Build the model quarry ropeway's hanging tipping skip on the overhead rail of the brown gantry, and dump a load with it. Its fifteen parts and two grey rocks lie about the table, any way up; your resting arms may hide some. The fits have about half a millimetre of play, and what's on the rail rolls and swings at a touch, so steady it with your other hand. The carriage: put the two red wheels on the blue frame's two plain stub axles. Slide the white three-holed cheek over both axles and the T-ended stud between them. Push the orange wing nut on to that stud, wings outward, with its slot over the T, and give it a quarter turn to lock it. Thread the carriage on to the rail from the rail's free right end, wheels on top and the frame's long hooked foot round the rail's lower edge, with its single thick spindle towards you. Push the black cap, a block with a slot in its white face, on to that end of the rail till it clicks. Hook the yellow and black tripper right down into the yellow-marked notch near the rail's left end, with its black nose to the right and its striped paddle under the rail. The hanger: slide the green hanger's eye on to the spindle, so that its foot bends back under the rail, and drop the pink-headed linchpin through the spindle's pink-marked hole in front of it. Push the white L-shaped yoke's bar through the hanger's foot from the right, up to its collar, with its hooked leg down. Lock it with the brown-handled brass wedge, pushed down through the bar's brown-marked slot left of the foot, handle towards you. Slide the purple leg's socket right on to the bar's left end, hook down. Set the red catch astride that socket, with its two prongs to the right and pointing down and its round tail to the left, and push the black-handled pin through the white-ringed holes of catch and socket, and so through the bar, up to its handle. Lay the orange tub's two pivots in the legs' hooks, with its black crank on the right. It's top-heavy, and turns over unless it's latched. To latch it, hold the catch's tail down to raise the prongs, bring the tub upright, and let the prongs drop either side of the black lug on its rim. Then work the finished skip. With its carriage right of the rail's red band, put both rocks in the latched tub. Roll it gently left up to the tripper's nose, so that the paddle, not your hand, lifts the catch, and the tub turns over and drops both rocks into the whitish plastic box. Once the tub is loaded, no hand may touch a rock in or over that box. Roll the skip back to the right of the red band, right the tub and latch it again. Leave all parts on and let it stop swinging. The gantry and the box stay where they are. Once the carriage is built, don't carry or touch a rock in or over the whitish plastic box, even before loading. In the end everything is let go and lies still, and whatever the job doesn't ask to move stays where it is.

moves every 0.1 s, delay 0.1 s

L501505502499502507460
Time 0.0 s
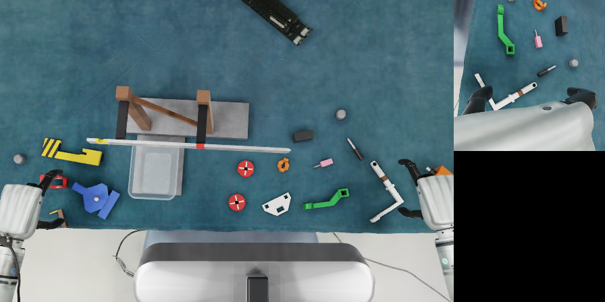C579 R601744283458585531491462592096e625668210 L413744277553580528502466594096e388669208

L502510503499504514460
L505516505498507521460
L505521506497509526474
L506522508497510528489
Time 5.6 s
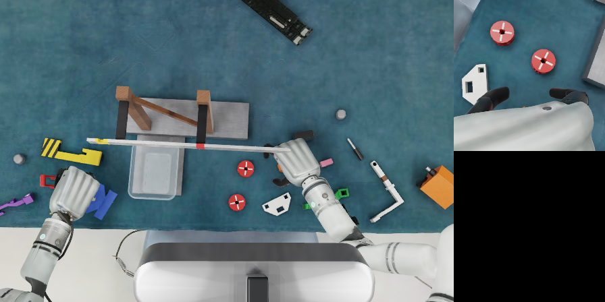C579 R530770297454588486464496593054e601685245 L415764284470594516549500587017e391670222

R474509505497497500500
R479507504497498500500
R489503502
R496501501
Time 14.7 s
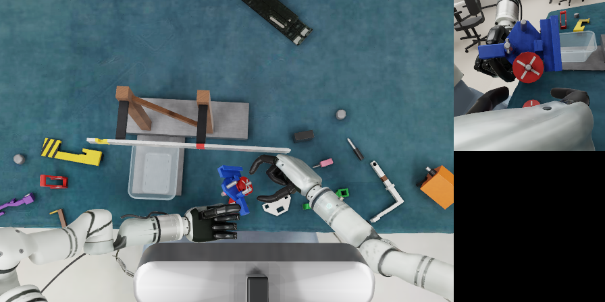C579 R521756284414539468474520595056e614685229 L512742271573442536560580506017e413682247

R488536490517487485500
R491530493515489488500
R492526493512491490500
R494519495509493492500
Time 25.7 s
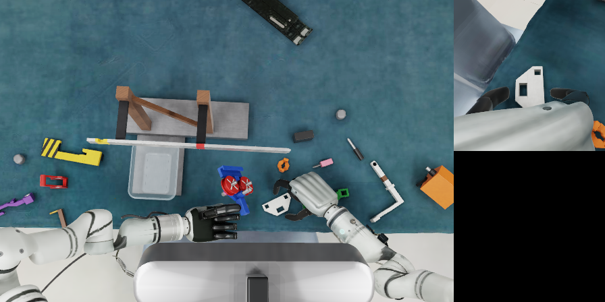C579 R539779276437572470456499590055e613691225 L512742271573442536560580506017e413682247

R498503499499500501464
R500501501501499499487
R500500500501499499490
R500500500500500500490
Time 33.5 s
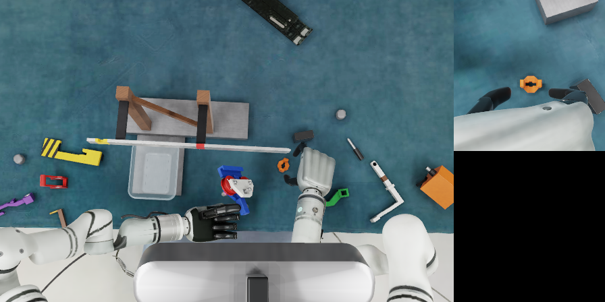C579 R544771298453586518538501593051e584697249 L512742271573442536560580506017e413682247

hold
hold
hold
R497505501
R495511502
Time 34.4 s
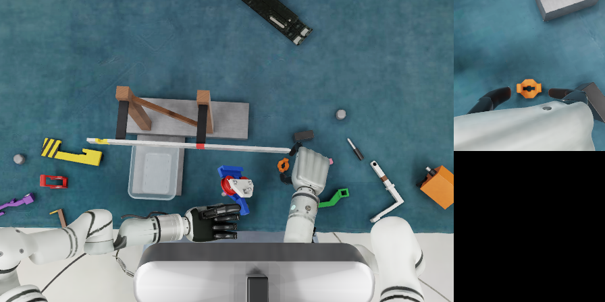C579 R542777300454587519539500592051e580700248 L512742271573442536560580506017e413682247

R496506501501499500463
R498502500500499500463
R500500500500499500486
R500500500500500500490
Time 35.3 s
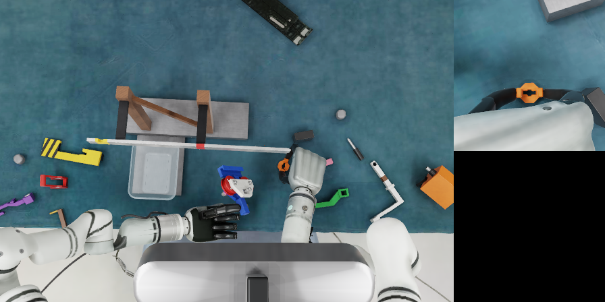C579 R541777300454587519538500593033e579701248 L512742271573442536560580506017e413682247

R500479501
R500487501
R500495501
Re498496503
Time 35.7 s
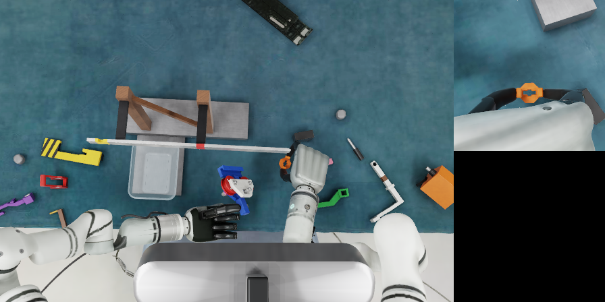C579 R541771300454587519538500592033e580698249 L512742271573442536560580506017e413682247

hold
hold
hold
hold
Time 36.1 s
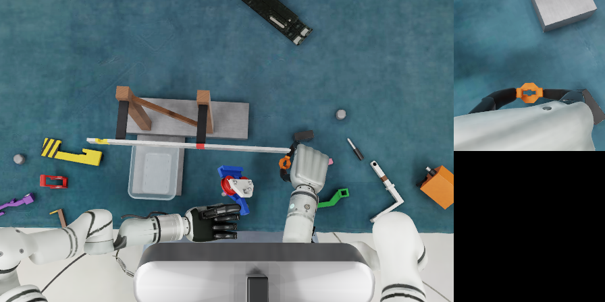C579 R541771300454587519538500593033e580697250 L512742271573442536560580506017e413682247

R496493497495504503490
R493486494490508506490
R487473493486515511490
R486467490482520514490
R485461490481523516490
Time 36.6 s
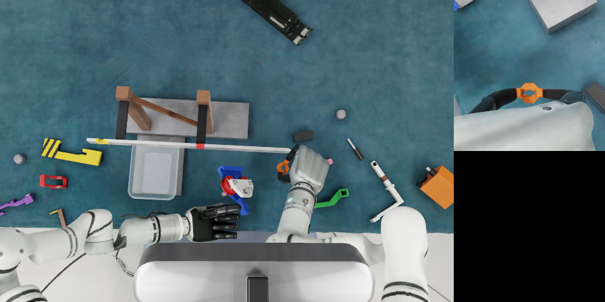C579 R538765296448585512551520584033e580693253 L512742271573442536560580506017e413682247

R487459489480525517490
R487457489480526517490
R488457489480526517490
R486461488481524517490e496475512
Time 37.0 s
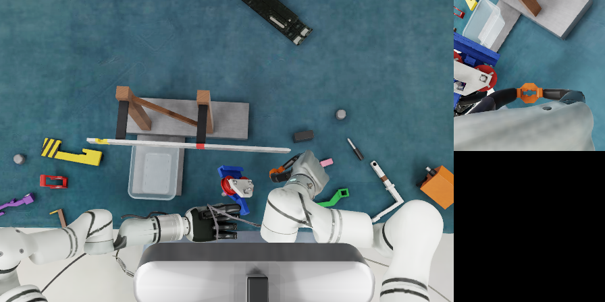C579 R533749291433574509567555551033e577687257 L512742271573442536560580506017e413682247

R484464487482523516490e498473511
R483470488484518513490
R482477488486514511490
R482490490491509507490
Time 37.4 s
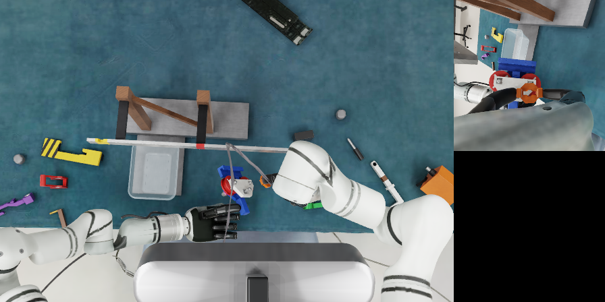C579 R527736285422561514563577515033e575679260 L512742271573442536560580506017e413682247

R482500491495504504490e497489504
R488503493497501502490e500489503
R498501500
hold
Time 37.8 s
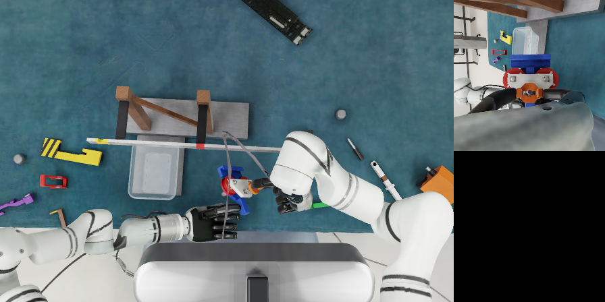C579 R521735282420558514559581505033e574677261 L512742271573442536560580506017e413682247

hold
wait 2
R499500500501500499490
R498500500501500498490
R497501499
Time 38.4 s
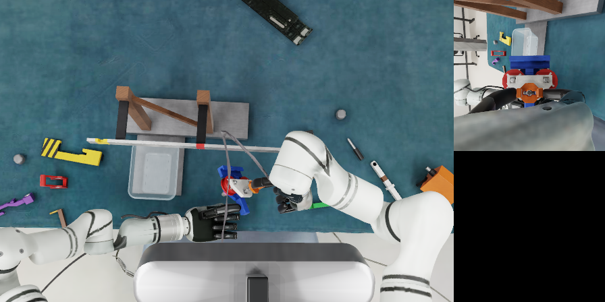C579 R521735282420558515559580506033e574676261 L512742271573442536560580506017e413682247

R496503498e501486503
R496503498e502483503
R497502500
R497503499
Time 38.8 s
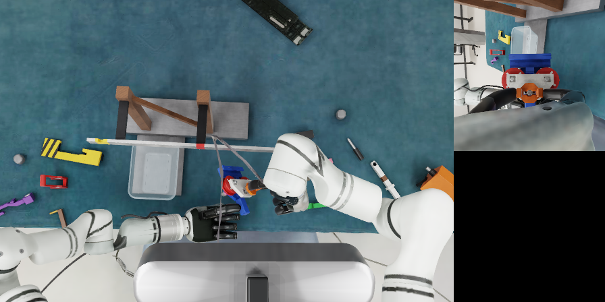C579 R520736281420559515560580506033e574673262 L512742271573442536560580506017e413682247

R496503498
R497502498e499492502
R498501499e500491502
hold
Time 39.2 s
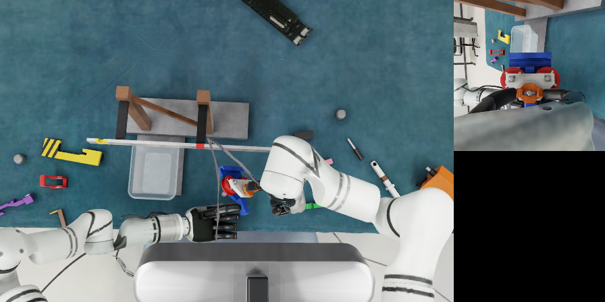C579 R519737281420559515560580506033e574672262 L512742271573442536560580506017e413682247

hold
hold
hold
hold
hold
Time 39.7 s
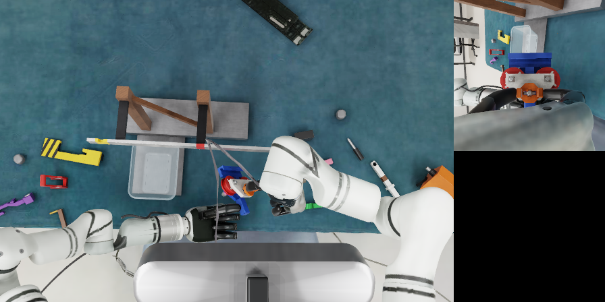C579 R519737281421559515560580506033e573671263 L512742271573442536560580506017e413682247

hold
R499501500
R498501499500500499490
R497502499501500498490
R497503499
R498502499e498493501
Re500492501
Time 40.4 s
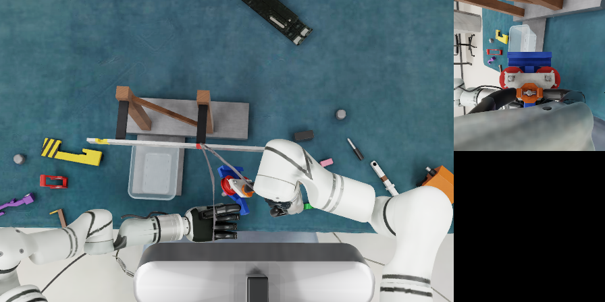C579 R518737280422560516562578506033e572670263 L512742271573442537560580506017e413682247

hold
hold
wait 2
R500500500504496502490
R500500500509493504490
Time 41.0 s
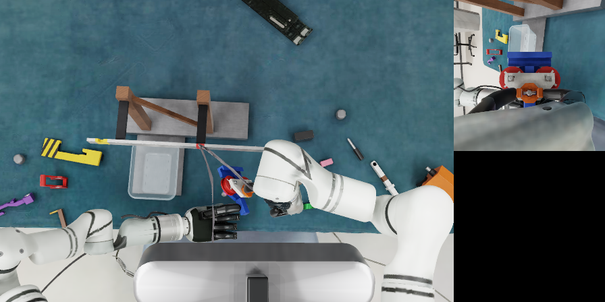C579 R518737280421560515561578508033e573669263 L512742271573442537560580506017e413682247

R500501500512490506490
R500501500513488507490
R500501500514488508490
R500500500515487509490
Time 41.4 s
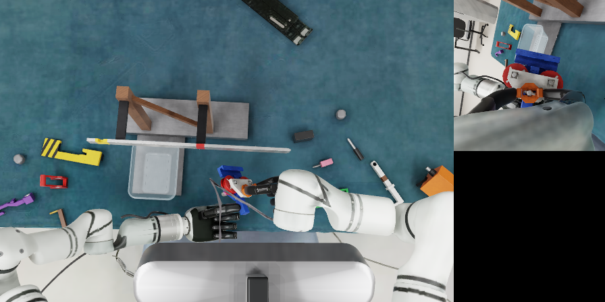C579 R518738281415551513552580530033e582671260 L512743271573442537560580506017e413682247

R500500500516487509490
R500500500516488508490
R500501499515488508490
R500501499514488508490
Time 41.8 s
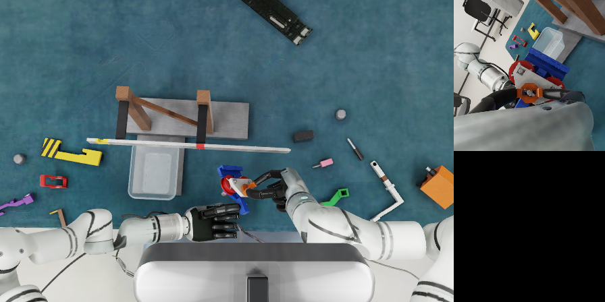C579 R518738281408538507535575556033e595676253 L512742271573442537560580506017e413682247

R501501499514489508490
R500501499514489508490
R500501499513489507490
R500500499512490507490
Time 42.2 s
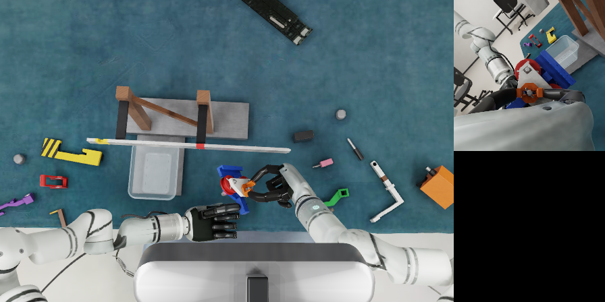C579 R518738281404528497516564575033e607682241 L512742271573442537560580506017e413682247

R500500500512490507490
R500501500511490507490
R500501500511491507490
R500500500511492507490
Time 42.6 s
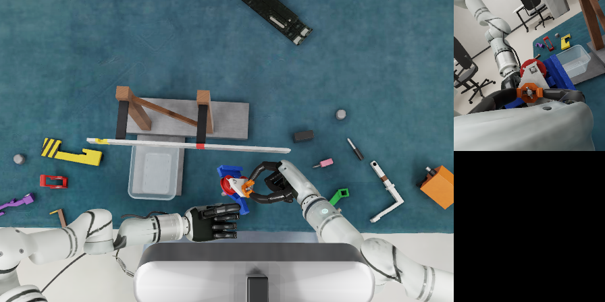C579 R518738281403520487499550586033e615686227 L512742271573442537560580506017e413682247

R500500500510492507490
R500500500510491506490
R500500500510491506490
R500500500510491506490
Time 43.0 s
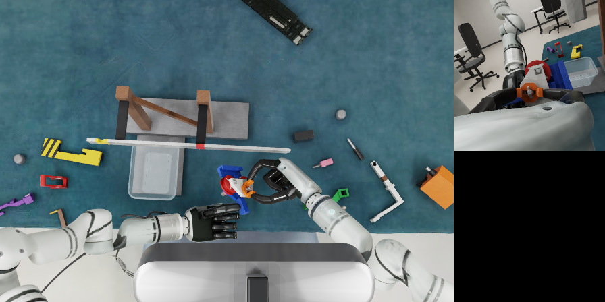C579 R518738281404515477484536592033e617689217 L512742271573442537560580506017e413682247

R500500500510492506490
R500500500510493506490
R499500500508494505490
R499500501505495504490
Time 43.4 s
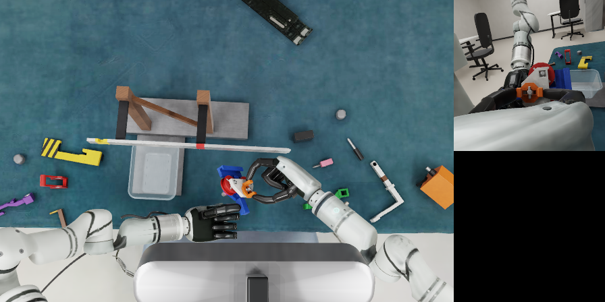C579 R518738281406512468471520594033e616694211 L512742271573442537560580506017e413682247

R500500501502498502490
hold
hold
hold
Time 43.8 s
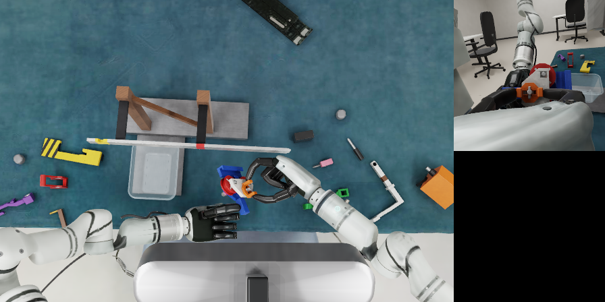C579 R518738281407511466468517593033e615695210 L512742271573442537560580506017e413682247

R499499500501500500524
R499499500500500500524
R500500500500500500511
R501501500500500500505 L498501503
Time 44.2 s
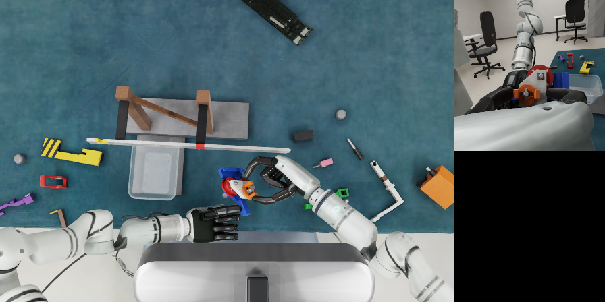C579 R518738281407511466468516593044e615696210 L512742270573442536560580506017e413682247

L498501503
L498501503
L499501502
R512500503
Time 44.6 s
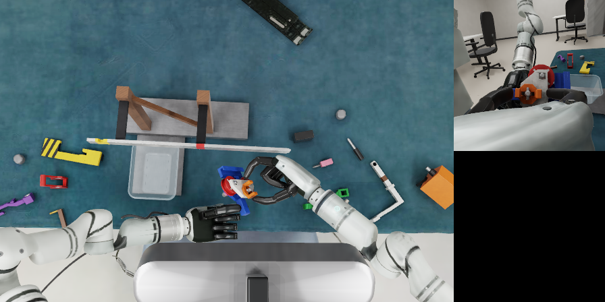C579 R518738281407510466468516593044e615695210 L512742271573442536560580506017e413682248

R523498507
R540499508505503492500
R549499504511505486500
R556498500514506482500 L510495501498499496490
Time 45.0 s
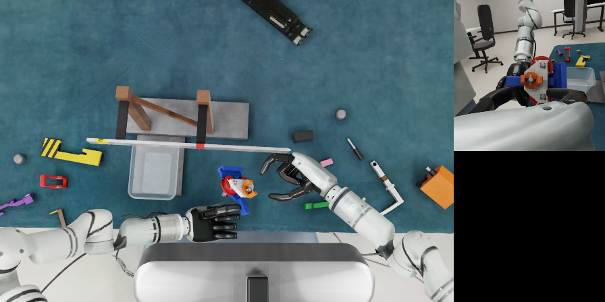C579 R529738283407519469471513595045e618691206 L512742271573442536560580506017e413683248

R559498499514507481500 L520490502497498491490
R559498499515508480500 L535480504492497485490
R559498499515508480500 L543475507487497482490
R559497499515508481500 L547471508481498481490
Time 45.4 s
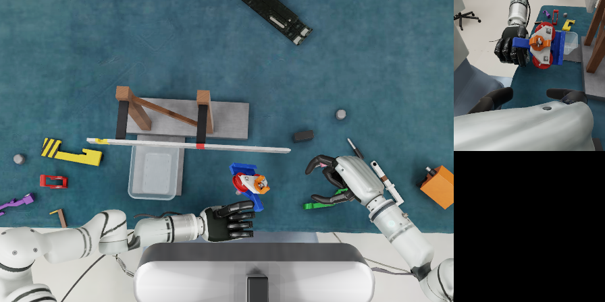C579 R553737283415550485482499598045e620686189 L522738273563436545570571502017e418688248

R558497499515508481500 L545471510476498481490
R557497498515507482500 L542470512473498483490
R558498499515507482500e469523465 L538470513471498485490
R554499499514508483500e467527473 L534470514470498486490
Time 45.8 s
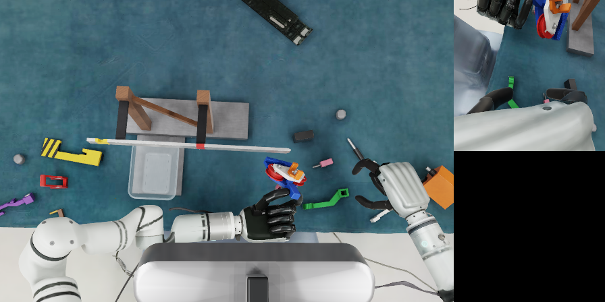C579 R577737282432573506489481598045e613688173 L539727278545445571586548483017e431692253

R550499499513507484500 L532469514469497487490
R540498499511506488500 L528466516469495488490
R535499499509505490500 L525466518468493489490
R525499499507503493500 L517466518473491490490
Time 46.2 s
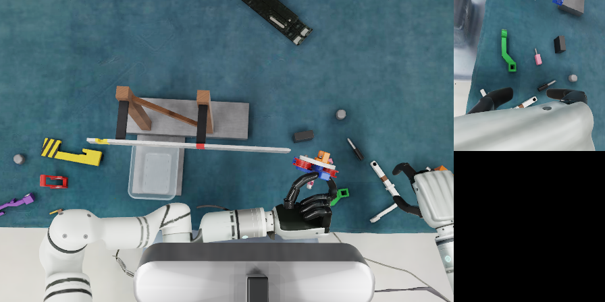C579 R596736282452584525491467594045e602697166 L551714285532477592594521473017e438692255

R520499500505503494500 L511466517478489491490
R509499500503501497500 L503475514485489493490
R503500500 L499482509489491494490
L492487507494491495490e504497503
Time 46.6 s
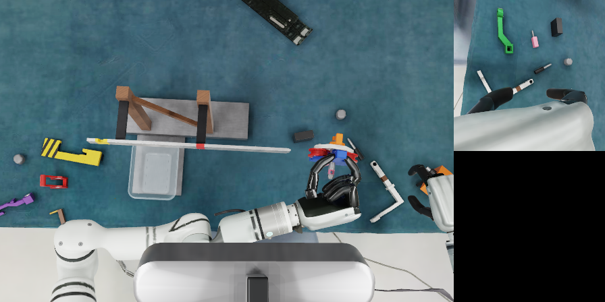C579 R603736282458585531491462592045e598701165 L555701291517496599599505484017e439698252

L486485507497490495490e502489508
L483490505500494498490
L482498502
L488501501
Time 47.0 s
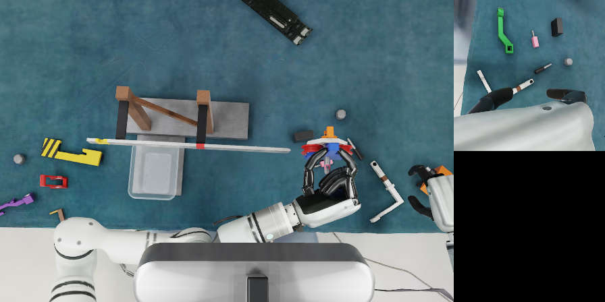C579 R603736282458585531491462592045e598701166 L550696293507499600600499493017e439696253

L496500500
hold
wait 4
L499499500
L498499499501501501490
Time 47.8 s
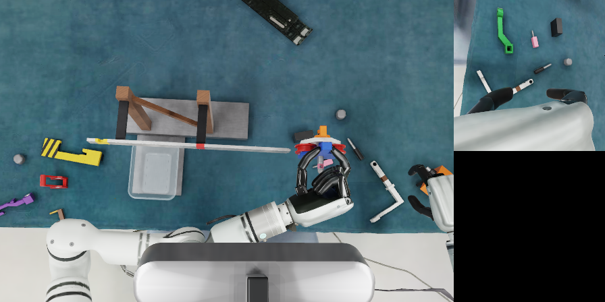C579 R603736282458585531491462592045e598701166 L548696294506499600600500494017e436696252

L498499499
L498499499501501501490
L496500500
L494500501
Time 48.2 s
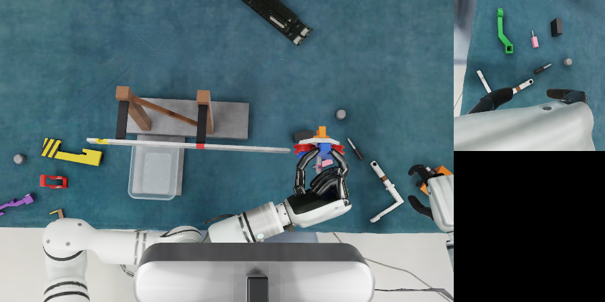C579 R603736282458585531491462592045e598701166 L547696293508498600600501492017e434695252

L493500501e493495501
L493500500e493495501
L493499501
L493499501
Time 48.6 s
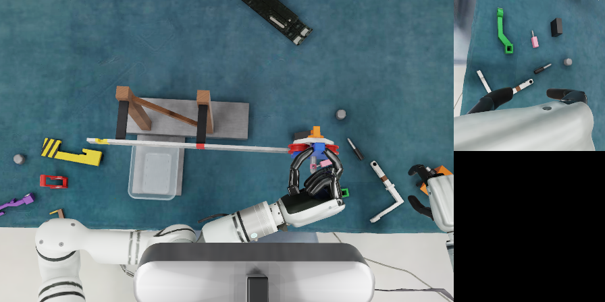C579 R603736282458585531491462592045e598701166 L544696293508498600600501492017e432694252

L496500500
L496500500
L494500500
L496500501
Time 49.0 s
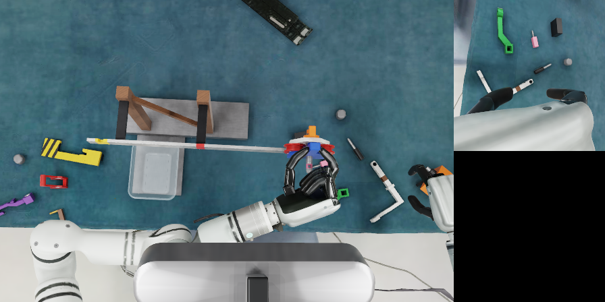C579 R603736282458585531491462592045e598701166 L542696294508498600600501492017e430694251

L499500500
hold
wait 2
L493500500
L487500500
